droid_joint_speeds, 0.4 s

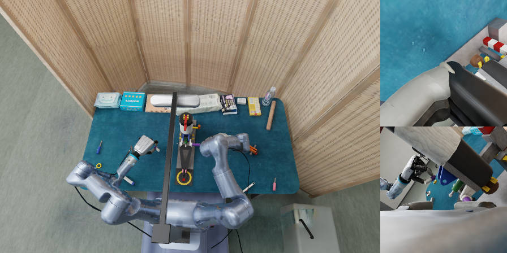R joints 120 -88 97 96 107 62 -199, 406 -116 197, 3 97 -24, 60 -21 -77, 30, tips -10 101 120, -23 123 145, -29 85 92, -45 83 82, -60 78 70. L joints -35 -81 6 -91 87 80 19, 370 181 152, 21 -49 -84, 76 -46 46, 17, tips -3 95 111, 16 110 141, 19 65 66, 34 65 59, 50 71 53. Camera -83 -48 1322, 46 2 -89, 5 -100 0

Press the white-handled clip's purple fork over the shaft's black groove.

[-0.08, 0.14, 0.07, 0.24, 0.01, 0.16, 0.09, 0.62, 0.000, 0.000, 0.000, 0.000, 0.000, 0.000, 0.000, 0.000, 0.000, 0.000, 0.000, 0.000, 0.000, 0.000, 0.000, 0.13, -0.19, 0.03, -0.02, 0.28, 0.30, -0.12, 1.00, 0.000, 0.000, 0.000, 0.000, 0.000, 0.000, 0.000, 0.000, 0.000, 0.000, 0.000, 0.000, 0.000, 0.000, 0.000]
